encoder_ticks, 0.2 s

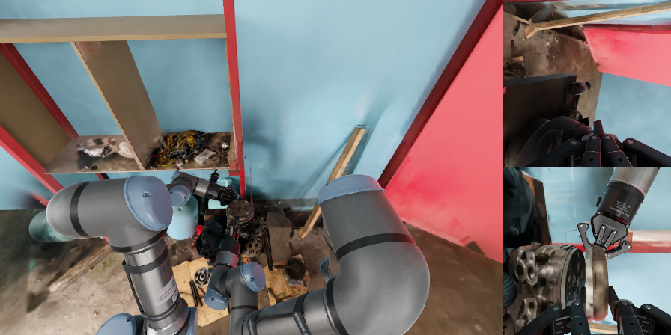R joints 1 -103 -133 -72 15 39, 387 25 145, 97 -15 -20, 20 -3 98, 31. L joints -84 -114 -114 -66 28 14, 516 13 113, -9 -90 -43, 17 -44 88, 0. Camera -63 -44 917, 70 0 -71, -2 -100 -2
2056,875,533,1227,2222,2490,31,1093,746,756,1295,2364,2211,0

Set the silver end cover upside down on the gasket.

2003,927,522,1503,2350,2177,51,1093,747,754,1297,2362,2210,0
